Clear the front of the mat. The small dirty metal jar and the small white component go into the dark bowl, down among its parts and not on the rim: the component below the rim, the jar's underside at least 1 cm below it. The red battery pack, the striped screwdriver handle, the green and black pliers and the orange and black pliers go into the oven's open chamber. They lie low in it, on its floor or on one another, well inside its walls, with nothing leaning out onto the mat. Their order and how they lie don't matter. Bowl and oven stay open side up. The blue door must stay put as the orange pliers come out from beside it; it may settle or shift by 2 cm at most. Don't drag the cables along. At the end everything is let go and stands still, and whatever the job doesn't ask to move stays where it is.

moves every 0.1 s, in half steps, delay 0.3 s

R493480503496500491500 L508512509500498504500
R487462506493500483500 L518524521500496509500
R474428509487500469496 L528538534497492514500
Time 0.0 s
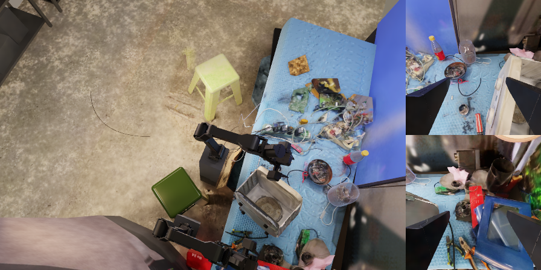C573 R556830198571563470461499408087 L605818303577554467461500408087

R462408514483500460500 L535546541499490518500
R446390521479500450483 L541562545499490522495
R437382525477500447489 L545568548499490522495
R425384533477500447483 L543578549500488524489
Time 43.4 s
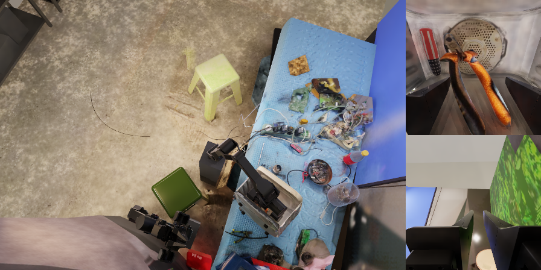C573 R486763226562426473460501408015 L577864258514594470567469433085

L519502483491498489495
L517506484491498489495
L514506487492500491495
L515506489492498491495
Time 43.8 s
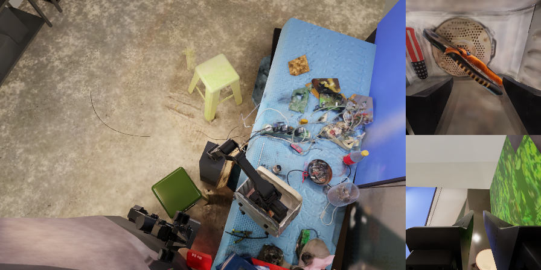C573 R486763226562426473460501408015 L581864254520591465566461436077

L512504493492498491495
L509504496492498492495
L506502498496500495495
L502502499499500498495
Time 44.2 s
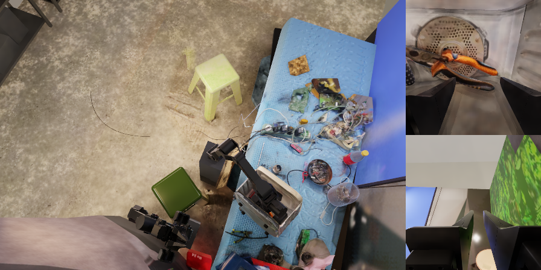C573 R486763226562426473460501408015 L584865251525588460564454438069

hold
L500500500500500500495
L499500498500500500495
hold
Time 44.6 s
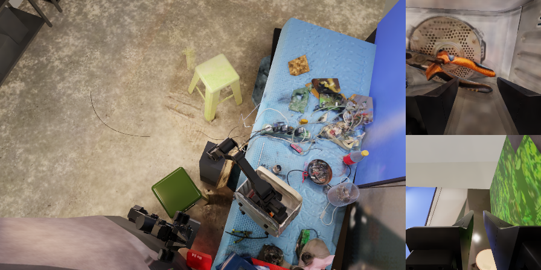C573 R486763226562426473460501408015 L585866250529586457562449440059

hold
hold
hold
hold
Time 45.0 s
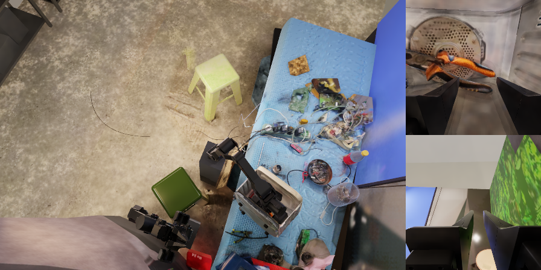C573 R486763226562426473460501408015 L585866250529586457562449440057

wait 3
R517508495502500506500 L495480509
R532514488506498513500 L489460516503500501500
R556524478511496521500 L481438526503500503500
R571530472514494527500 L474424531504500505500
R589544468517494534500 L469422535
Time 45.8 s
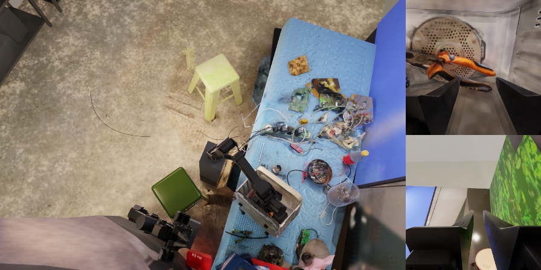C573 R488763225563428472460501408015 L585864251529586458562450440056

R600556465520494541500 L467424538504500505500
R607572465522494547500 L465428541504502505500
R610584468525492552500 L464428544504502505500
R608600473526494556500 L478432564507516495500
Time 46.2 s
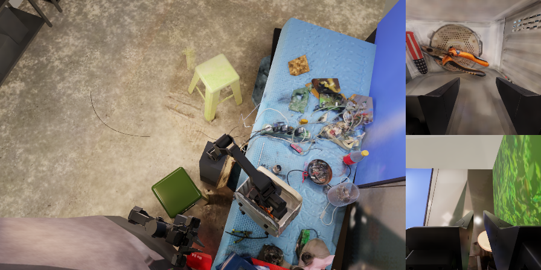C573 R503771220578446468463502407015 L580849258527588460563453439056

R606608478525494557500 L489436585510530487500
R595622483524496560500 L505440607514542481500
R586628491524494561500 L511444615515548480500
R571636498521494565500 L526466622515552478500
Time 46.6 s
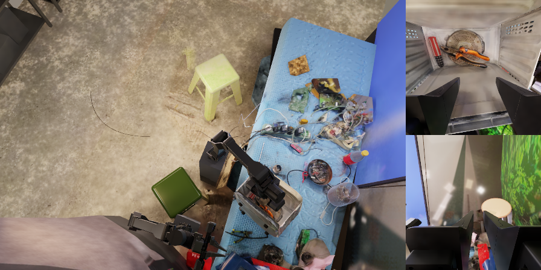C573 R525790214593484466466505406015 L574835269525589462559455433056

R562640502521496565500 L538486623514554477500
R542650512519496570500 L551518617515556478500
R527652517518496573500 L558538610515556478500
R506646519517496573500 L563564595515556480506
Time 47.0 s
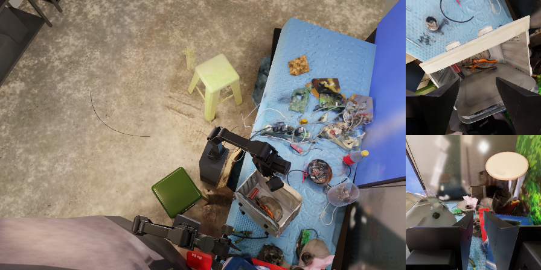C573 R541817213590531471468505406015 L579826292524589462527456414056

R492636523516496572500 L561582585514556481506
R481618521512496567500 L556600565514558481507
R475606522507496562500 L552608556515558480500
R479590522505498548500 L546618535520556481505
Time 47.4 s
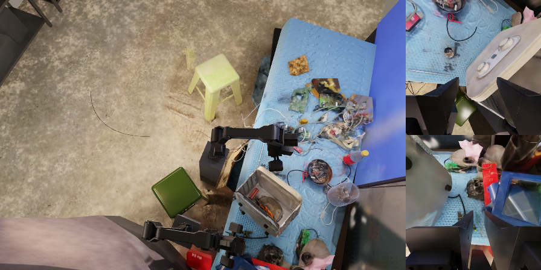C573 R544848216563575479469500405015 L591835314522590461486463408060

R483582521503500538500 L541622524519554479500
R496574521501498523500 L529614503518548481500
R506568519501500513500 L521604489517542484500
R513558516 L515582480516532487500
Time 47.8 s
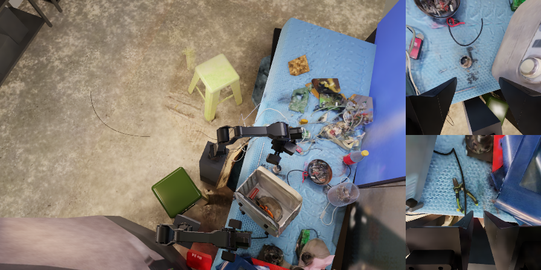C573 R539868221529594485472493404015 L601857323519591463447477418066

R515548515 L512568477515528489500
R513536510 L510546483511518491500
R508526508 L506534489508512494500
R503512503 L502516495504506498500
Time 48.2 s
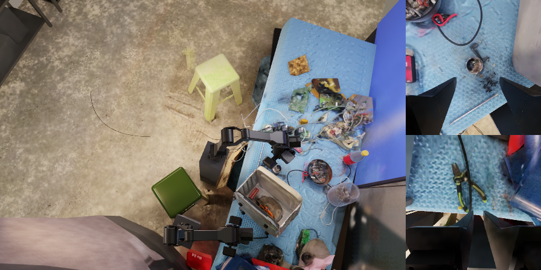C573 R539880224521597486473492404015 L605874322519593467427491433067

R501504502 L499506498
hold
hold
hold
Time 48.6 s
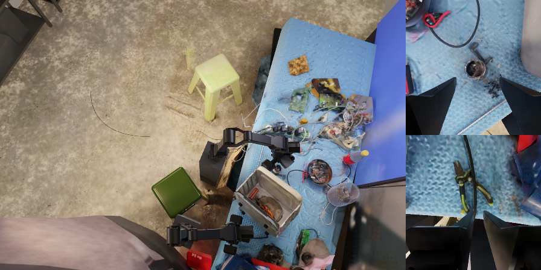C573 R541885226521597486473492404015 L607881319520594471420498440067

R510512498503500501500 L505516496
R517524495504500500500 L509536490
R520530496 L509550485
R516530497504500498500 L509552485
R512526497 L510544487
R510524498 L509538490
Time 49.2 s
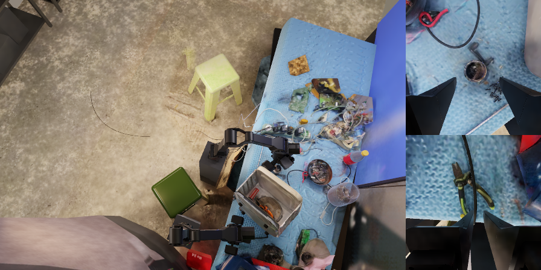C573 R542887225521597486472493404015 L608884318520593471420498440067

R506522498 L507532491
R506518499 L506528493
R504510498 L505514496
L500506500
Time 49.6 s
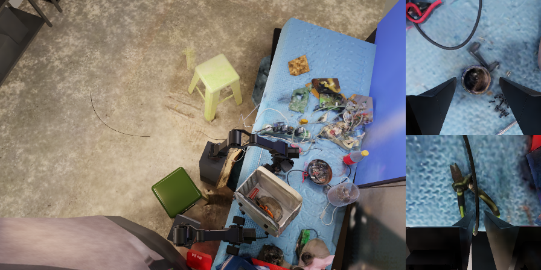C573 R545893225521597488472495404015 L610894315520594471420498440067

L498502501
hold
hold
hold
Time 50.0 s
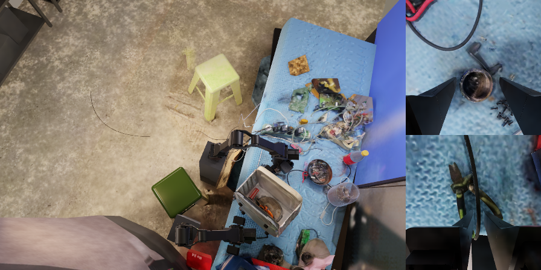C573 R545895225521597488472495404015 L610897315520594471420498440067

R500500500500500500485 L500500500500498500460
R500500500500500500485 L500500500500498500460
L500500500500500500460
L500500500500500500460
L500500500500500500460
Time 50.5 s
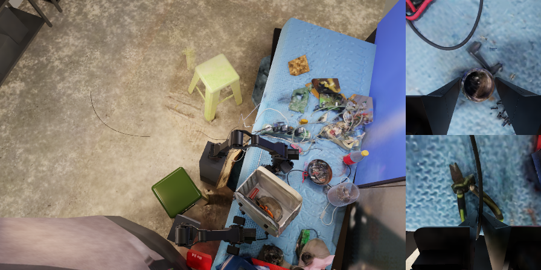C573 R545895225522597489472495404004 L610897315520594471420498440050

L500500500500500500460
hold
hold
hold
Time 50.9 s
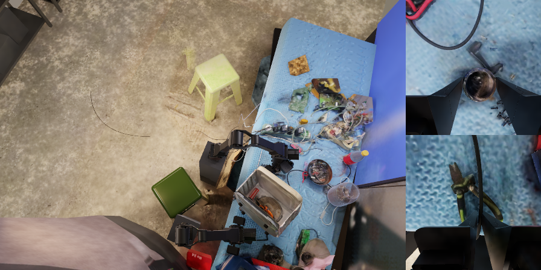C573 R545895225522597489472495404004 L610897315520594471420498440046

hold
R499492498 L497482503
R498482496 L493464509
R500480491500494500497 L507450512499496498490
R502484488502488499497 L525448513497492497490
R499490483499484498497 L561450504496480495490
R498494481499482498497 L589452494494470496490
R498496481500480500497 L609454479495464493490
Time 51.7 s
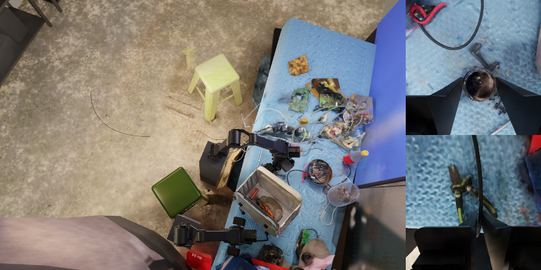C573 R545893223521597489475495403004 L611890317520593471421498438046

R498498479500478500497 L614454470496464491490
R498498481500478500497 L613464464497462493490
R498500481500480500497 L614472466497464493490
R499500483500482500497 L603484466497470493490
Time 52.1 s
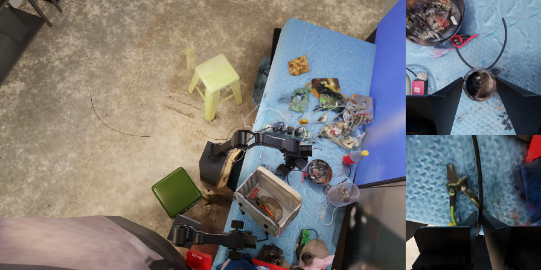C573 R545892220522597492485495401004 L626881316528592472433498426046

R500500485500484500497 L592492471496474491490
R501502487499486498497 L572500475497478493490
R500506489499490498497 L561502480498482494490
R500504496500494500514 L544502485498488496490
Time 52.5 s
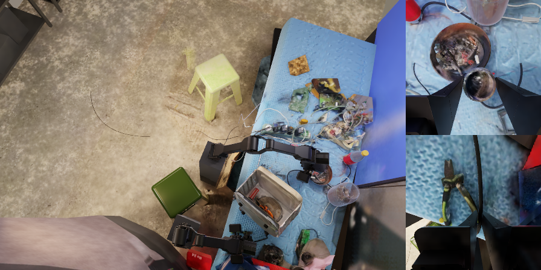C573 R545892217523597496500496400004 L648876309539590479453500412046

R499502498500498500511 L533498490500492496490
R500500500500500500510 L515500495
L504500500
hold
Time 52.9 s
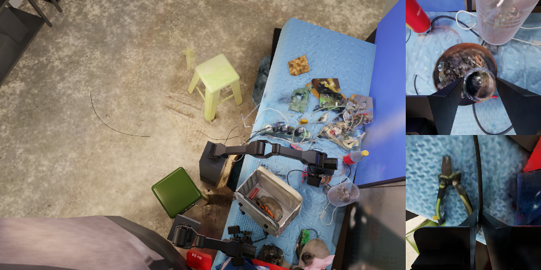C573 R544892215524597498507497400012 L661877305545588483464501407046

hold
hold
R496480495 L502504499
R490460491 L506508498
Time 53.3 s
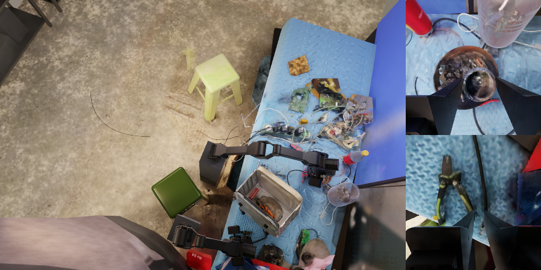C573 R544893215523597498507497400014 L662877305546587484465501406046

R480440485 L507510497
R472432480 L506510498
R465416469500502496500 L506512499
R462406462499502494500 L506510499
R485388465489506470500 L506512498
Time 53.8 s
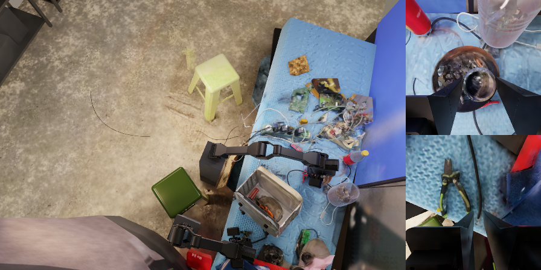C573 R542884213523597499507497400014 L663878304546587484465501406046

R508376473480512448500 L508510499
R524358481474516429500 L508512499
R530346483470518419500 L508512499
R508332492472518414500 L508512499
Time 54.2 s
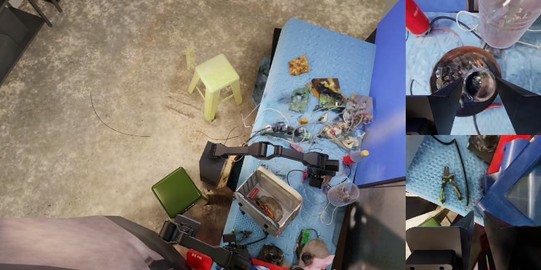C573 R538864206536593494504492400014 L664880304546587484465501406046

R484324503476516414500 L508512499
R457324516481512415500 L508512499
R441330525481508417500 L506512499
R420342532483506420500 L508514499
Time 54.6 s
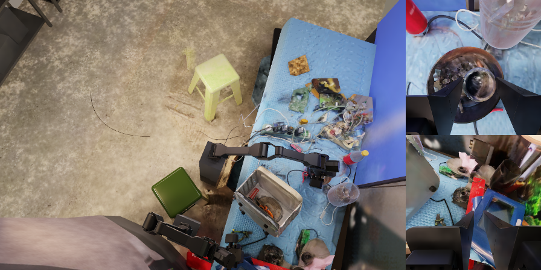C573 R543833203577556471482476405014 L666883304546587484465501406046

R406350539486504423500 L507512497
R392368547488500427500 L506510499
R383380551487498429500 L506506499
R384404548488498438500 L506506499
